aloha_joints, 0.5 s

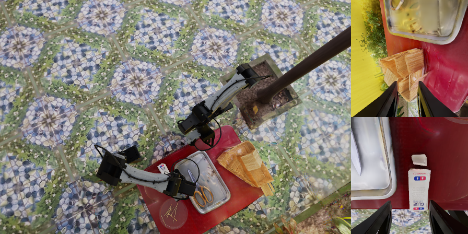R joints 44 100 72 -64 0 42, 217 -101 92, -3 -2 -100, 3 -100 2, 49. L joints -81 66 44 -62 -49 11, 155 151 157, 76 5 -65, -65 0 -76, 27. Camera 141 -37 1116, -19 10 -98, 47 88 0
[-1.410, 1.144, 0.773, -1.086, -0.858, 0.185, 0.28, 0.765, 1.737, 1.261, -1.125, -0.007, 0.735, 0.50]

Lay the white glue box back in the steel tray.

[-1.410, 1.144, 0.773, -1.086, -0.858, 0.185, 0.29, 0.786, 1.628, 1.094, -1.050, -0.009, 0.764, 0.50]
